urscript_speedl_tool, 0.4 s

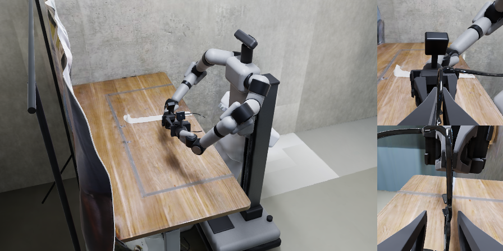R -66 1103 1589, 39 0 -92, -92 -5 -39, 34. L -61 1042 1567, -25 0 97, 97 0 25, 6. Camera 1252, 0 56 83, 100 0 0

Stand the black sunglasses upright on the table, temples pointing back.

speedl(in_tool([-0.016, 0.004, -0.001, 0.01, -0.01, 0.02]), a=5) # right
rq_move(157) # right
speedl(in_tool([0.000, 0.000, 0.000, 0.00, 0.00, 0.00]), a=5) # left
rq_move(255) # left
